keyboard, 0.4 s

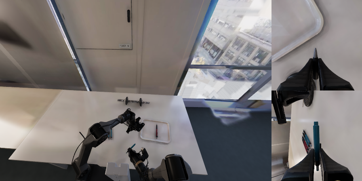R -34 872 238, -47 48 74, 35 87 -35, 9. L 5 888 411, 18 98 -2, -65 10 -76, 9. Camera 952, 1 71 71, 100 -1 0

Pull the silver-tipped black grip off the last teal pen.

R> x9 L> a21 f3 s17 k3 q16 j2 x9
